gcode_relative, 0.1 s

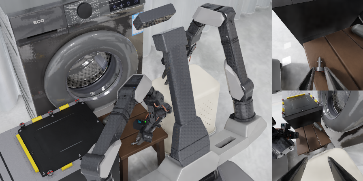R 314 -199 466, 15 44 -89, 91 -40 -4, 40. L 204 27 282, 20 41 -89, 89 -45 0, 17. Camera -581 575 1467, 61 -42 -67, -56 -83 0

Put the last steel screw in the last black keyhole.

T1 G91 G1 X-5.8 Y5.4 Z-2.9 A0.5 B3.4 C-6.4 S42.4
T2 G91 G1 X0.2 Y8.3 Z22.9 A-0.6 B1.1 C-0.9 S0.0
